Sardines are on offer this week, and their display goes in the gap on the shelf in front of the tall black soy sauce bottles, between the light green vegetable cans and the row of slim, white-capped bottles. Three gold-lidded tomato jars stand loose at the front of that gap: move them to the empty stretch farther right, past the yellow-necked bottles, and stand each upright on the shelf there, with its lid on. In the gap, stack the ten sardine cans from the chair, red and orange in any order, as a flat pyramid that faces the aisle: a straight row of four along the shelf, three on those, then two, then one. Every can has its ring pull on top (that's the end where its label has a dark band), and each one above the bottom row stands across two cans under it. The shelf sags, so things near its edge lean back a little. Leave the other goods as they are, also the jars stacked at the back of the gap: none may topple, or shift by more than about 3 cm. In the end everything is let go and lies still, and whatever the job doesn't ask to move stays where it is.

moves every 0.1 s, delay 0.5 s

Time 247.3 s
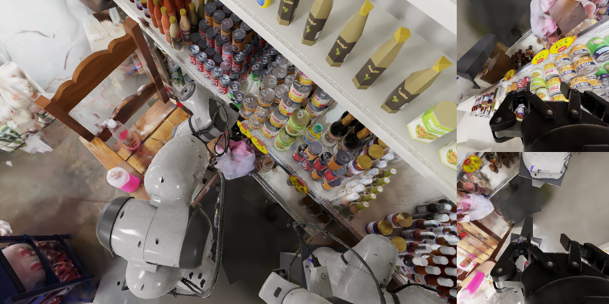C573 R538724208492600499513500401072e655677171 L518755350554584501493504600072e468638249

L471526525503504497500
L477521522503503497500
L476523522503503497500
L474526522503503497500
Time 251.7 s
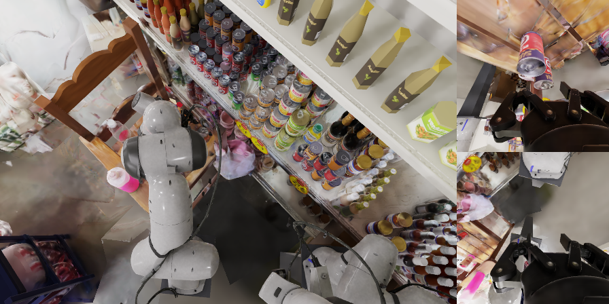C573 R538724208492600499513500401072e655677171 L466811370560580496507500600072e462672298

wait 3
L506506498
L511514498
L517522497
L519528496
L518529496
L516527496
L510519498
L505512500e499507504
L501507501e497504503
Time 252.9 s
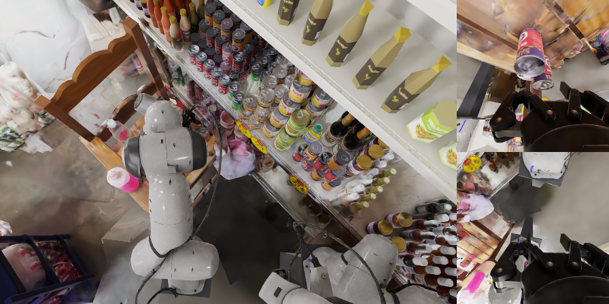C573 R538724208492600499513500401072e655677171 L469814370561579496506500600072e462673299

L499504502
L498503501
L498503500
L498503500
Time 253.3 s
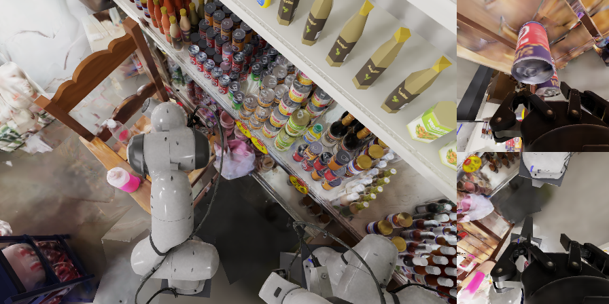C573 R538724208492600499513500401072e655677171 L473820369561579496506500600072e463676301

L499503500
L499503499
L499503499
L499502499499500501460
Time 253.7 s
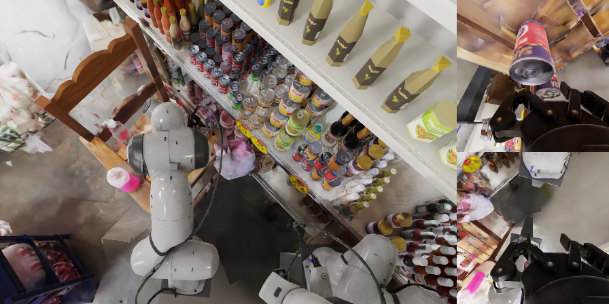C573 R538724208492600499513500401072e655677171 L474820369560580497506500600072e463676301

L499501499499500500460
L500500500499500500460
L500499500499500500460
L501499499499499500460
